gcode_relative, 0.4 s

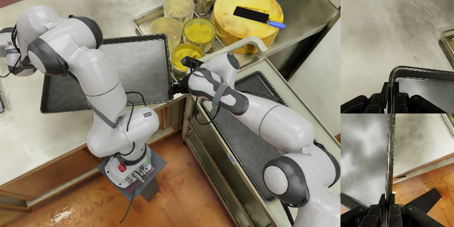R 305 391 274, -36 51 -78, 61 -51 -61, 11. L 75 1009 262, 58 18 -79, 69 -62 37, 13. Camera -115 19 1284, 30 28 -91, 67 -74 0

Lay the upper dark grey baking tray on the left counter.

T1 G91 G1 X-65.8 Y45.7 Z-70.9 A0.5 B0.2 C0.5 S0.0
T2 G91 G1 X-75.9 Y42.3 Z-70.3 A-0.4 B0.0 C0.9 S0.0
